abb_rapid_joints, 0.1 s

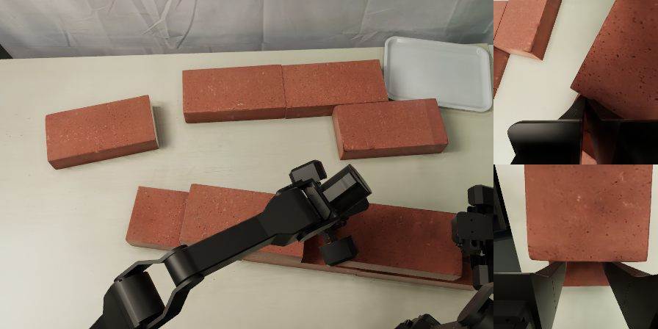R joints -47 88 61 -70 -12 -125, 180 -441 102, 6 24 -97, 98 -21 1, 45. L joints -64 133 117 -44 -6 14, 269 -202 103, 32 -40 -86, -93 -29 -21, 1. Camera -13 -17 975, 41 -3 -91, -7 -100 0
T_ROB_R: MoveAbsJ [-46.5,88.4,60.8,-70.3,-12.1,-125.5], vmax, fine, tool0;
T_ROB_R: g_MoveTo 45.1;
T_ROB_L: MoveAbsJ [-63.8,133.0,116.5,-43.6,-6.4,13.6], vmax, fine, tool0;
T_ROB_L: g_MoveTo 1.0;

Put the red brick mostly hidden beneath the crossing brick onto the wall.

T_ROB_R: MoveAbsJ [-46.3,89.4,58.4,-67.4,-12.6,-125.3], vmax, fine, tool0;
T_ROB_R: g_MoveTo 45.2;
T_ROB_L: MoveAbsJ [-64.2,133.6,114.3,-40.8,-5.6,13.4], vmax, fine, tool0;
T_ROB_L: g_MoveTo 2.5;
